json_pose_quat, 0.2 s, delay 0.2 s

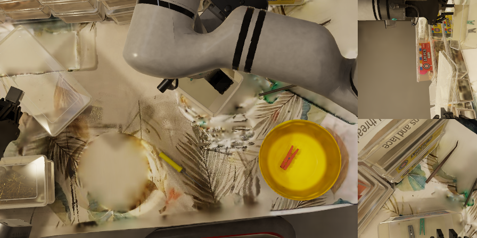R 339 -39 82, 7 -11 -99, -78 -63 1, 16. L 331 247 140, 88 -48 -3, -3 1 -100, 2. Camera 146 -45 856, 16 8 -98, -11 -99 -10
{"right": {"position": [0.339, -0.039, 0.082], "rotation": [0.034, 0.900, -0.431, 0.055], "gripper": 0.016}, "left": {"position": [0.331, 0.247, 0.140], "rotation": [0.354, -0.365, 0.617, -0.600], "gripper": 0.002}}

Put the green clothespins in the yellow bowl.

{"right": {"position": [0.354, -0.025, 0.082], "rotation": [0.032, 0.898, -0.436, 0.057], "gripper": 0.017}, "left": {"gripper": 0.000}}
